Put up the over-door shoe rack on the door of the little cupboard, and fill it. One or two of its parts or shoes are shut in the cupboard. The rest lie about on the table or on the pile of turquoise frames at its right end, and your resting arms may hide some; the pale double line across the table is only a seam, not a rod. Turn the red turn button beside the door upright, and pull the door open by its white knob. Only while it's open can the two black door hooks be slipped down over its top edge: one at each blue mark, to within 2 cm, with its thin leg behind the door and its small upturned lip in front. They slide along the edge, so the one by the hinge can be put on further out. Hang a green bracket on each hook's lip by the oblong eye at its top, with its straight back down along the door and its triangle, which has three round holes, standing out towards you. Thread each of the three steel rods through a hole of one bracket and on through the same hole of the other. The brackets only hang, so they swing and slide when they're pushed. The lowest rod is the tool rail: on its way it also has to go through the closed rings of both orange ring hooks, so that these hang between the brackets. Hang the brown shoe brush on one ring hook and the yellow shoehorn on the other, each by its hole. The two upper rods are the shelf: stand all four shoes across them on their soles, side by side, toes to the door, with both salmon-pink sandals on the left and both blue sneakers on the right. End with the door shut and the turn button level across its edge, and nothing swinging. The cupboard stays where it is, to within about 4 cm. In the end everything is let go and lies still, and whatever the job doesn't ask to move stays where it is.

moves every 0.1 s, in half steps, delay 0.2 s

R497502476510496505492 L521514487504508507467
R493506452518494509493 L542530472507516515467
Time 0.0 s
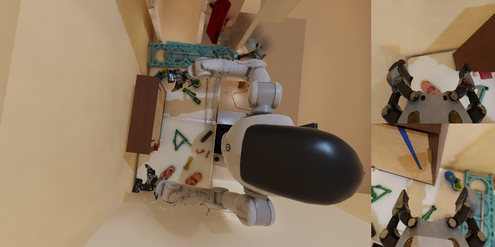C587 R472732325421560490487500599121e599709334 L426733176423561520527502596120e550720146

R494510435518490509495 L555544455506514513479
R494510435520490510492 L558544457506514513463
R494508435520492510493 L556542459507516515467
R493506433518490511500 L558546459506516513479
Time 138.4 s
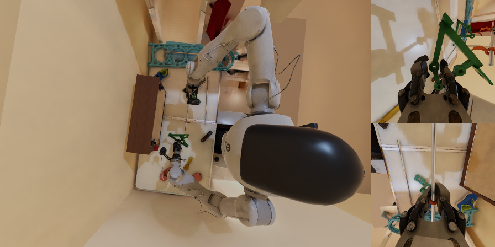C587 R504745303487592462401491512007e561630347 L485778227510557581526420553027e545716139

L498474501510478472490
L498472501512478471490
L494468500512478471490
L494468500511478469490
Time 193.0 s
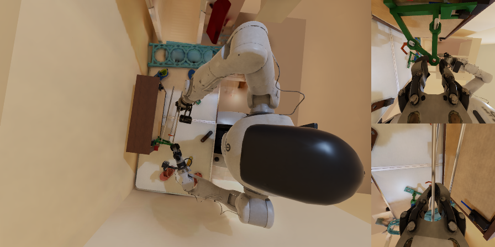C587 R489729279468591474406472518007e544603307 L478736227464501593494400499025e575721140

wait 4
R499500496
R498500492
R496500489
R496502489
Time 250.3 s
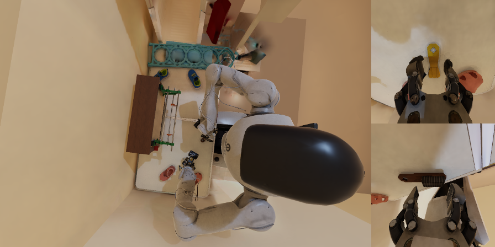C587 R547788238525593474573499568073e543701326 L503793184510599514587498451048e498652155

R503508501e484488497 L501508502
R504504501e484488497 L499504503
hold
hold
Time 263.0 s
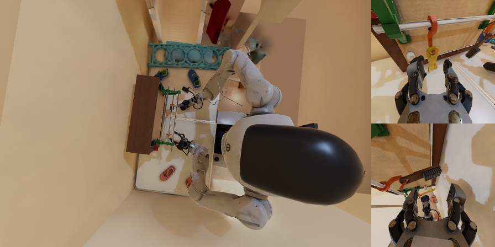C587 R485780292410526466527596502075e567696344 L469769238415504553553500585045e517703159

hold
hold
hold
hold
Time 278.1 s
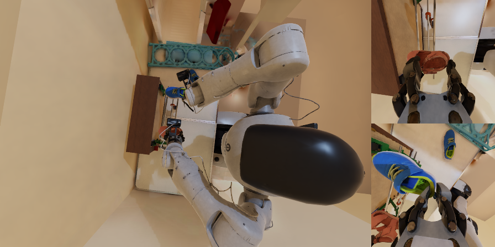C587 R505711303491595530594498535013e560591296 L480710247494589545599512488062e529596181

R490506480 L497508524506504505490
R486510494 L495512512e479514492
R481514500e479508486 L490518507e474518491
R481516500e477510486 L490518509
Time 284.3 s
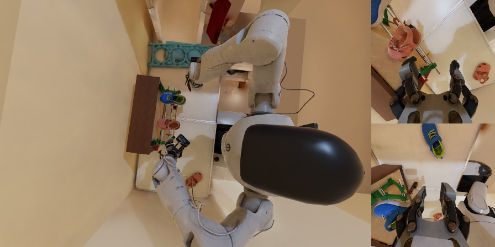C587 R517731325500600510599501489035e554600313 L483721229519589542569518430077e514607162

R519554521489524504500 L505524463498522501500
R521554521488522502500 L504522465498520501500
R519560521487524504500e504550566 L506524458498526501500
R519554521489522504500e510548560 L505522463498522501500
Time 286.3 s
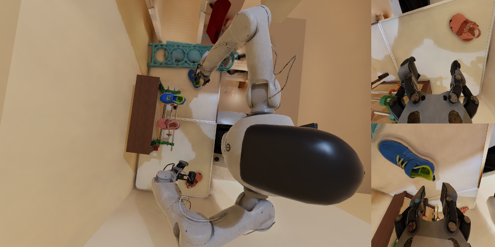C587 R529767337490598484581498441039e560631347 L495748184541591500471513405082e505621161

L514538437496536493500
Re513504507 L514538437496536493500
Re515504508 L514538437495534491500
R496498501 L515538434494532489500
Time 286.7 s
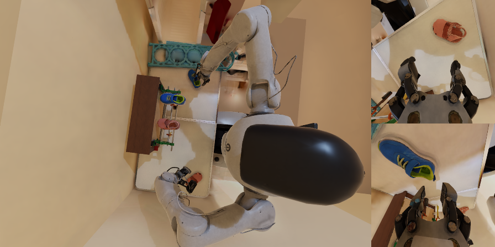C587 R529767338490598484581498441039e560631347 L499755171542590487446513417082e503626163

R496498501 L508526460496520493500
R496498501 L508524466496516493500
R496498501 L506524460497522490500
L510526457497520490500
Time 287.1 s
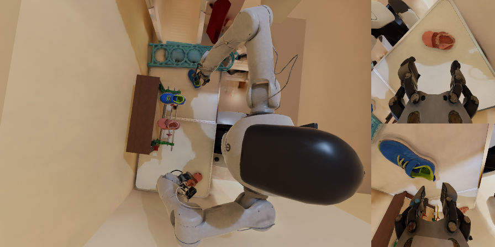C587 R529767338490598484581498441039e562632348 L502761160544586476432515428082e500632164

R496498501 L503516476497510497500
R496498501 L505512482497508497500e498514513
Re512504505 L502512479499512496500
Re513504507 L503512476496512495500
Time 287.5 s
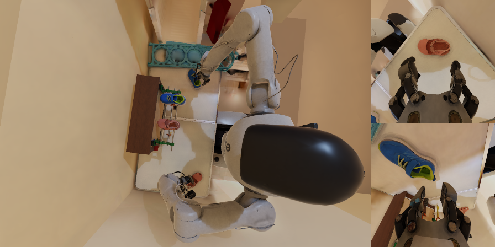C587 R529767338490598484581498441039e562632348 L503765154545584469425517436082e499637165

L502510480497508497500
L502510485499508496500
L502510485499506496500
L502510487497506499500
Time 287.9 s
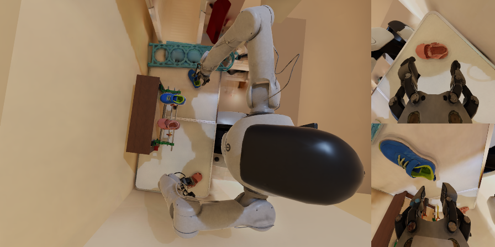C587 R529767338490598484580499441039e563632349 L504767150545582465421519442082e499639167

L502508485497508499500
L503506489499506498500
L503504495
hold
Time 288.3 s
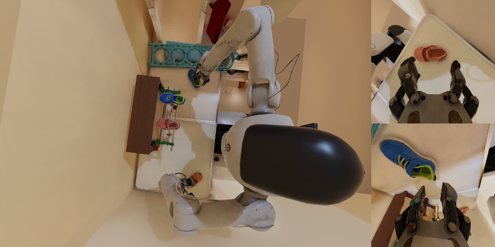C587 R529767338490598484580499441039e563632349 L505769148545581462419520445082e498641167

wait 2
R500530500 L507528489
R500560500498498501500 L515554483500504500500
R506554498 L518546484
R505542496 L515536487
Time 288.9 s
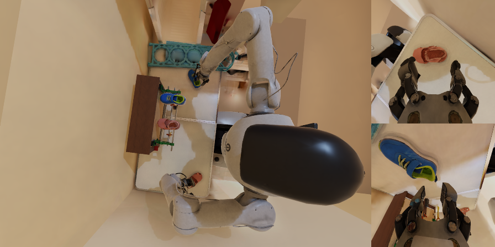C587 R528770338489598484581499441039e563635350 L506772147544581462418520447082e498644167

R501540496 L509536489
R505542496 L513536488
R505538496 L511534488
R503522497501500497460 L506520492498500501460
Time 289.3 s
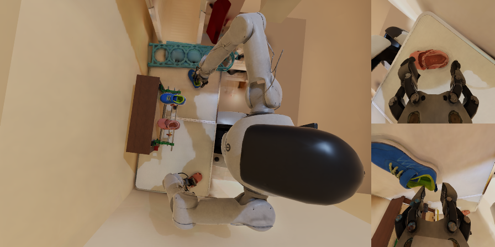C587 R528779337489598483581499442039e562644352 L508780144544581462417521448082e497651167

R504510499501500497460 L503506495498500501460
R502504499500500500474 L499500498500500500468
R503498501500500500488 L497500499500500500469
R502496499500500500488 L497500499500500500469
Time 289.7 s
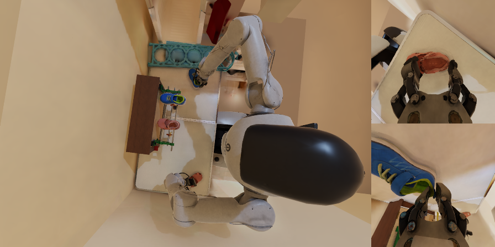C587 R528783337490598483581498442012e561647352 L510784143545581461417520447069e497654167

R501498497500500500488 L499500498498500501469
R501460497 L498460507
R501420497 L494420514
R494438500 L490440514
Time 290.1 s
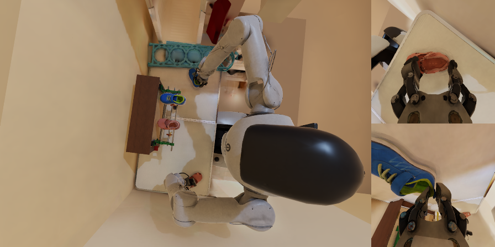C587 R529781337490598484581498442012e561646352 L510782143545580461418520447069e497653167

R494478502 L494478508
L501498504
L499498503
hold
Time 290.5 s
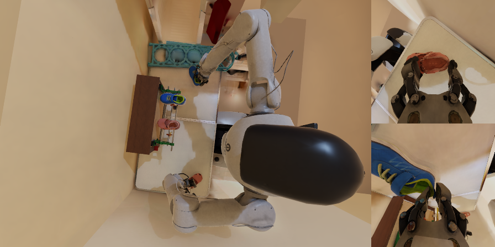C587 R528772337490598484581499442012e564638351 L509774145545580461417520447069e498645167

hold
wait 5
R495462491501490504490 L498468532503484503490
R490424482504480505490 L496436566504468505490
R482406483504476507490 L489420579503464510490
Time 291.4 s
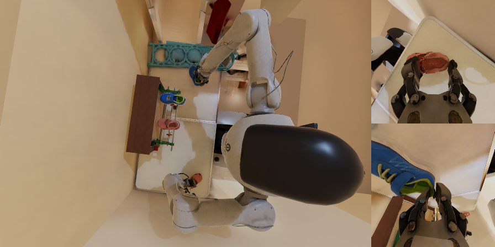C587 R529771337490598483582499443012e564636350 L509772147545581462419520445069e498643167

R484404482504476507490 L489418579503464510490
R486406483506476506490 L491418578504464507490
R486406481506476506490 L489420577505464509490
R486406481506476506490 L491420576503462510490
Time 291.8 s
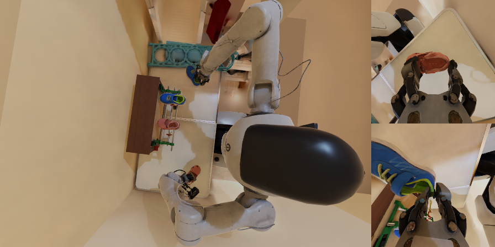C587 R526754333489598484590503457012e566621343 L508757163550583476435518426069e502629166

R486406481506474506490 L491418578503462510490
R484408482506474506490 L491422576504464507490
R484408482504476507490 L491424576504464507490
R483408478504476507490 L489430571502464508490e535450499
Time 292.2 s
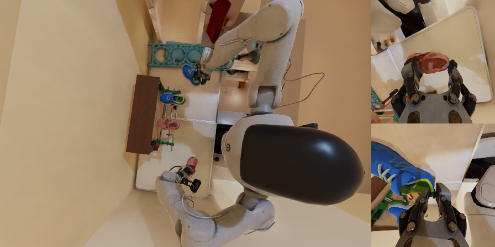C587 R524735328488598485596508474012e572606333 L506741180549587493458517411069e508616164

R480410477504476507490e541456443 L489434566504464505490e535456499
R478414471504476507490e538464446 L488444561504464505490
R480416469506476505490 L487450559503462503490
R478428463503476503490 L489458552503464503490
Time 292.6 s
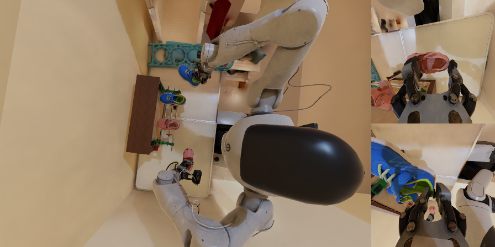C587 R521717323487598485599512491012e581597322 L503727195546588508483518403069e514607163

R475438460501478504490 L489466543503468503490
R480456471501484504490 L493476530501478502490
R477468461500486500490e487484464 L490480528502476499490
R475474447497484497490e469482455 L488478535502470499490
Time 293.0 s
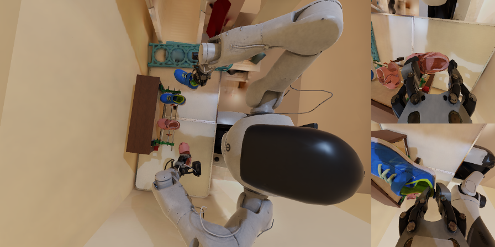C587 R518704316488598484599513506012e586593315 L500719205541589521507520402068e519602162

R480484458499488498490 L491482526502478499490
R480490456501490496490 L491484526502478499490
R476490445499486492490 L487484531504468499490
R480492456499488496490 L491488524502478499490
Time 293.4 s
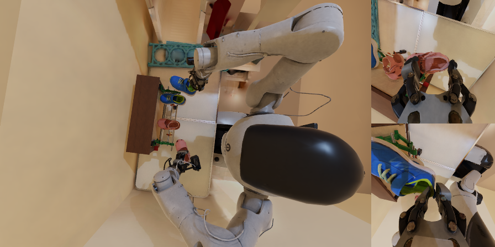C587 R514699306491598481598512515012e582591309 L498715212537588529525521405068e521600161

R478492457499490496490e462490451 L492492521501478497490
R472490444499488492490e450490436 L488490529503468497490
R477494461502490493490 L491492518502478499490
R479494460502492493490 L491494518501478497490
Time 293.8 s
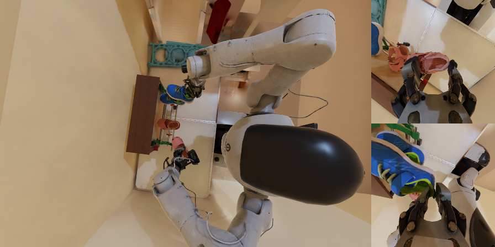C587 R509697296497598479597508522012e576589303 L495712218531587538544523413068e522599160

R472490446501490491490 L487494525503468497490
R476492457501490496490e467500448 L492498515501478497490
R477496459503490495490e466502439 L494498514501478497490
R472496452505490490490 L486498523503468497490
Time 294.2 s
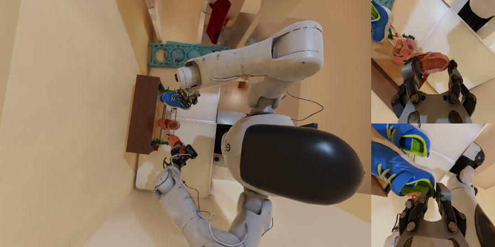C587 R505695286503598479596503529012e568589295 L492711222524586545560523424068e523598160

R479496460502492493490 L494500514503480497490
R480518475501494497490 L492500515503480497490
R476536478501494497490e455518456 L484498524503468495490
R481552485e449522457 L485500526503464495490
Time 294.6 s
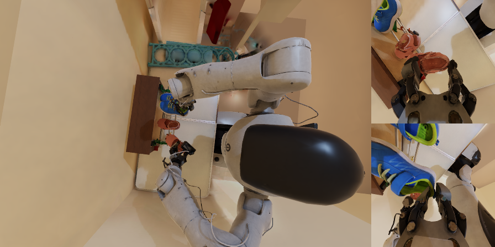C587 R500695279509598482594498534012e561590286 L489710226517584551573524436068e524598160

R485556500 L486500528503464497490
R488558508 L488500527503464495490
R487558506 L488498527505464494490
R489556506 L479508528503466497490
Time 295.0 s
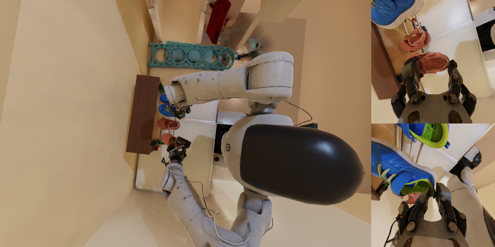C587 R497704276510598482593498536012e553594281 L485710231505582557589523459068e525597162

R490550503 L476516524503470497490
R492536502 L485516519501480496490e485512507
R497516503 L488520510499492498490
R497504503e495502516 L486518509
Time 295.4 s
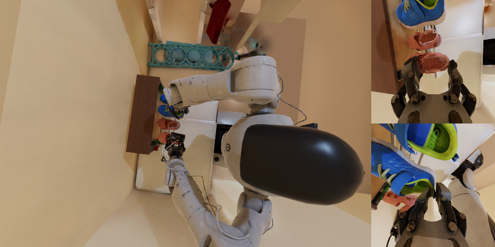C587 R495714277510598482593497536012e545598281 L480711236493580559596521482068e525597165

R496500501e497500518 L484518503
L486516502
L488514502
L490514501
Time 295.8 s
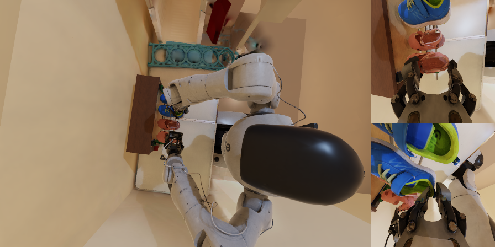C587 R494716277510598482593497536012e544599283 L478714238492580559596521484068e522600166

L489514499500498500490
L489514499
L494510500
L496506499
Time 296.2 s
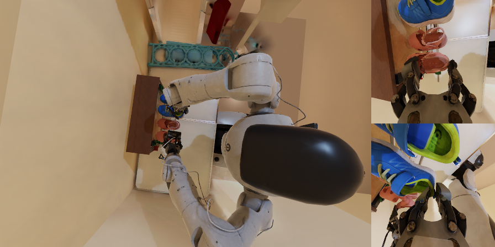C587 R494716277510598482593497536012e544599283 L476717238492580559597521485068e520601167

L497504499
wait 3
R498510501499502498490 L497508499
R496516501 L496512499
R498518501 L496514501
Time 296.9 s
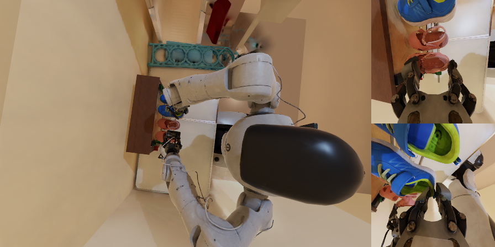C587 R494716277510598482593497536012e544599283 L475718238492580559597521485068e519602168

R496516499 L496512501
R498510501 L500508500
R500510500 L500508500
R500512500 L500512500
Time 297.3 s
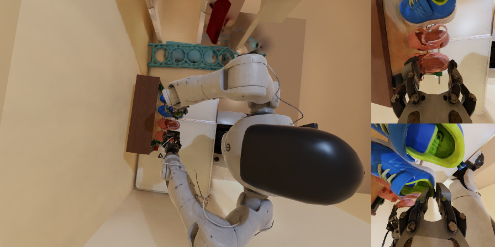C587 R494719277511598482593496536012e541601283 L474720239492580559597521485068e517604168

R501514502e491508511 L499514498
R501508502e493504513 L501508497
hold
hold
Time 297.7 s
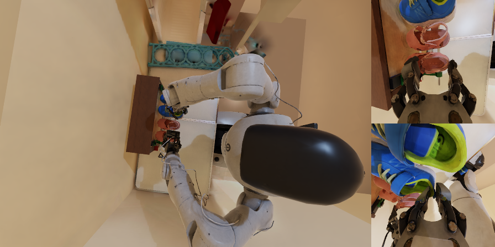C587 R493721277511598482593496536012e540601284 L474722239492580559597521485068e516605169

hold
hold
R500500500499500498518 L500502500499502498518
R500500500499500498518 L500502500499502498518
R501500497498500501515 L498500501500500500515
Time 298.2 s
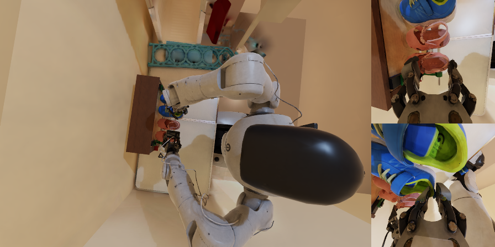C587 R493721277511598482593496536013e540602285 L474722239492580559597521485069e516605169

hold
hold
hold
hold
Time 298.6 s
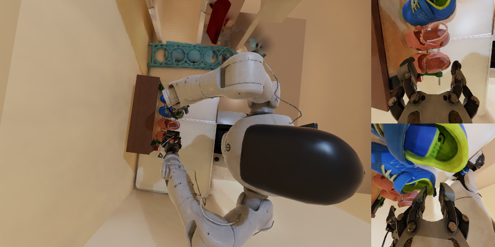C587 R493721277511598482593496536029e540601285 L474722239492580559597521484085e516605169

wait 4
R499470503 L501472491
R497440505 L503446484
R500416519 L506422473
R505406528501502502500 L515414462
R520442544501506502500e551472503 L530442457
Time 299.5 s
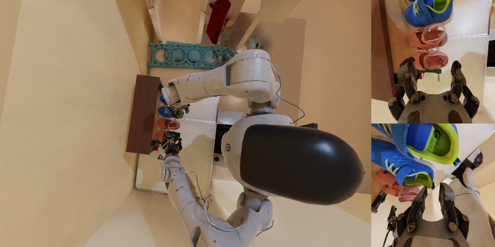C587 R494714278512597481593495536029e544599286 L475715237493580559597520484085e520601166

R534480554501508502500e538480501 L543474457
R547498563502510499500 L553492456
R529498537 L530494474
R529500537500506500500 L531494473
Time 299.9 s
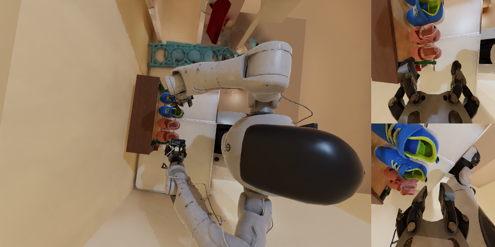C587 R499704287511598481595496532029e553593288 L483706228493580559597520484085e530593158

R537500551502506499500e520492504 L541494464
R543500556500508500500e522492504 L548496460
R529500537 L531496473
R522500531500504500500 L513496489
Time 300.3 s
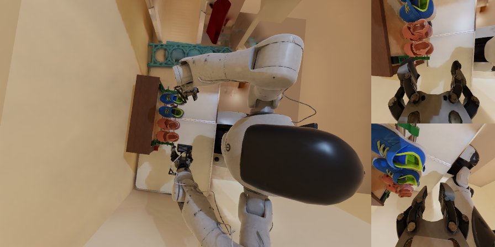C587 R506704295509598480596496528029e558592291 L490706221493580559597520484085e536591153

R522498531500504500500
R522498529
R517500522500504500500
R514500519e503498497
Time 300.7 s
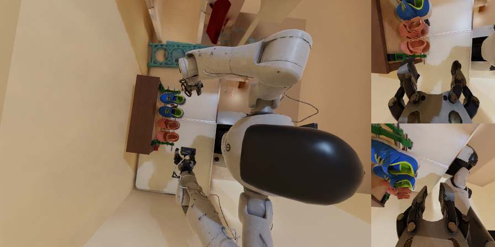C587 R511704302509598480597496526029e561591292 L493705219493580559597520484085e539590151

R511500515e500498494
R511500515502502499500
R511500513
R511500513
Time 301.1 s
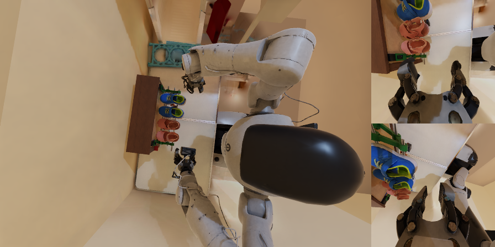C587 R514704305508598480597497524029e562590293 L493705219493580559597520485085e539590151

R509500514500502500500
R507500508
R503500503
hold
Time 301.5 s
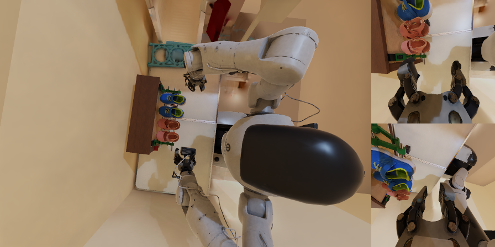C587 R515704308508598480597497523029e563590294 L493705219492580559597520485085e539590151

hold
hold
hold
hold
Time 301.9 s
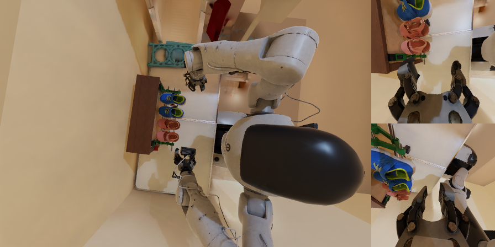C587 R516704308508598480597497523029e564590294 L493705219492580559597520485085e539590151

hold
hold
hold
hold
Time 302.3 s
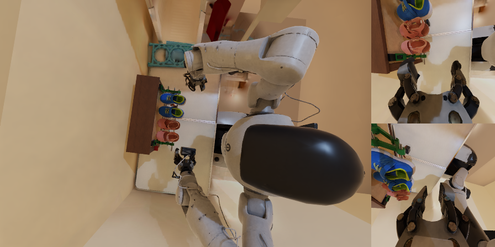C587 R516704308508598480597496523029e564590294 L493705219492580559597520485085e539590151

hold
hold
hold
hold
